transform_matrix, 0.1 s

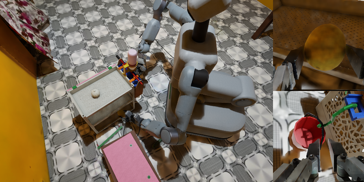R 351 -84 179, 10 70 -71, 75 41 52, 15. L 436 220 61, 82 -36 -44, -40 -92 0, 60. Camera 208 707 1366, 9 -49 -87, -98 -18 0
right matrix: -0.654 0.750 0.104 0.351 0.583 0.411 0.701 -0.084 0.483 0.518 -0.706 0.179; gripper: 0.015
left matrix: 0.403 -0.400 0.823 0.436 -0.177 -0.917 -0.358 0.220 0.898 -0.001 -0.440 0.061; gripper: 0.060

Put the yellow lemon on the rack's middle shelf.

right matrix: -0.653 0.750 0.104 0.351 0.584 0.412 0.700 -0.084 0.482 0.518 -0.707 0.179; gripper: 0.016
left matrix: 0.400 -0.400 0.825 0.426 -0.177 -0.916 -0.359 0.224 0.899 -0.002 -0.437 0.062; gripper: 0.020
